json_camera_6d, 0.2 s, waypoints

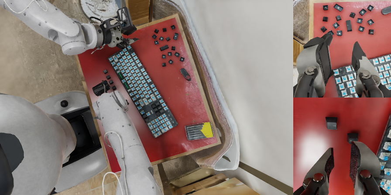R -119 46 1013, 1 7 100, 85 -53 3, 20. L -48 -238 875, 79 -18 58, 28 96 -8, 23. Camera 1068, 0 -7 -100
{"right": {"position": [-0.119, 0.046, 1.013], "rotation": [-0.527, -0.847, 0.062, 0.850, -0.526, 0.033], "gripper": 0.020}, "left": {"position": [-0.048, -0.238, 0.875], "rotation": [0.545, -0.227, -0.807, 0.281, 0.956, -0.079], "gripper": 0.023}}

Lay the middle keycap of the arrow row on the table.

{"right": {"position": [-0.032, 0.072, 1.009], "rotation": [-0.513, -0.855, 0.070, 0.858, -0.513, 0.023], "gripper": 0.019}, "left": {"position": [-0.048, -0.238, 0.874], "rotation": [0.543, -0.225, -0.809, 0.279, 0.957, -0.079], "gripper": 0.023}}
